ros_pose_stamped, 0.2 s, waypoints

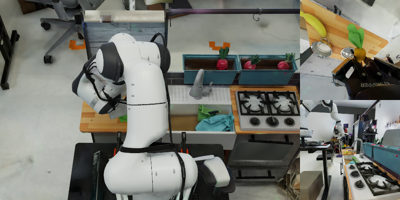R 550 194 94, 31 15 -94, -45 89 -1, 27. Camera -485 -23 1508, 60 3 -80, 5 -100 0
pose: {position: {x: 0.5498, y: 0.1943, z: 0.0944}, orientation: {x: -0.227, y: 0.958, z: 0.036, w: 0.172}}
gripper: {position: 0.0271}

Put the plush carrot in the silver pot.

pose: {position: {x: 0.5839, y: 0.1235, z: 0.0918}, orientation: {x: -0.079, y: 0.981, z: 0.012, w: 0.175}}
gripper: {position: 0.0000}
